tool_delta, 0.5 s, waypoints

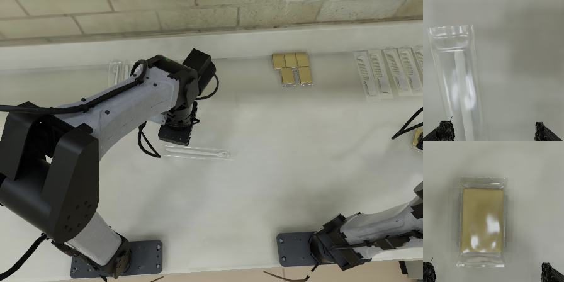R 528 640 259, 25 87 42, 88 -2 -48, 62. L -93 632 287, -12 99 7, 21 -4 98, 47. Camera 702, -2 92 39, 100 2 0

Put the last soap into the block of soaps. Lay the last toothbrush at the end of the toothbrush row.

R502495499504501499501 L503484491504500501501
